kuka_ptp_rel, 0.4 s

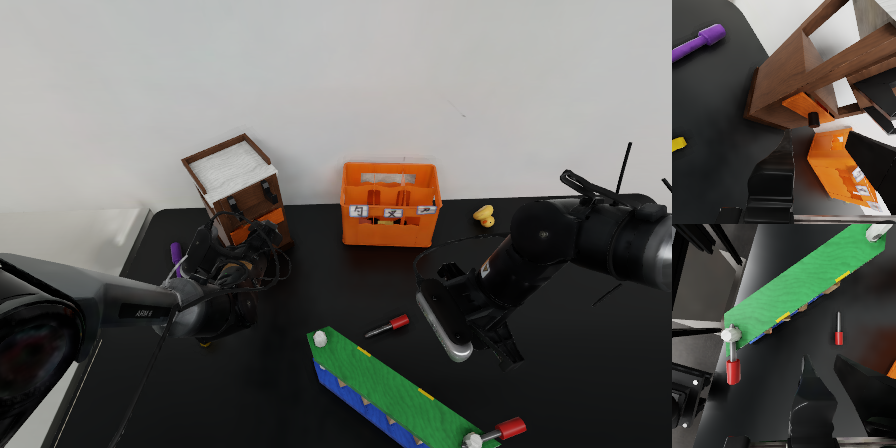R joints 31 92 -56 19 54 -92, 226 -102 148, -9 27 -96, 94 34 1, 29. L joints -25 107 -39 -41 -39 -38, 419 195 129, 87 1 -50, 42 -57 71, 67. Camera 27 36 628, 65 3 -76, -1 -100 -4

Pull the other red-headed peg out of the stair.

R: PTP_REL {A1 2.13, A2 -12.43, A3 7.46, A4 -4.17, A5 4.37, A6 5.99}
R: GRIP(29.5)
L: GRIP(68.2)
